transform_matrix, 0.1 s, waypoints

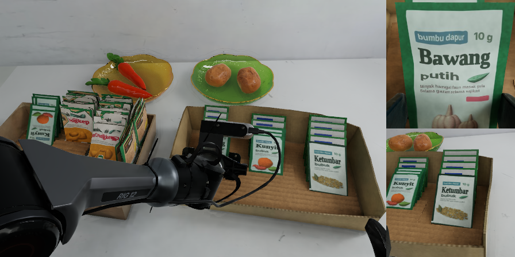R 178 -280 140, 96 7 -27, 5 -100 -8, 100. L 387 -14 39, 71 -15 -69, -20 -98 1, 65. Camera 6 22 530, 70 1 -72, -1 -100 -2
right matrix: 0.270 0.049 0.962 0.178 -0.060 -0.996 0.067 -0.280 0.961 -0.076 -0.266 0.140; gripper: 0.100
left matrix: 0.679 -0.202 0.706 0.387 -0.133 -0.979 -0.153 -0.014 0.722 0.010 -0.692 0.039; gripper: 0.065

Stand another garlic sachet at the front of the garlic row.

right matrix: 0.270 0.048 0.962 0.178 -0.059 -0.996 0.067 -0.280 0.961 -0.075 -0.266 0.140
left matrix: 0.679 -0.191 0.709 0.392 -0.124 -0.982 -0.146 -0.012 0.724 0.012 -0.690 0.038; gripper: 0.061
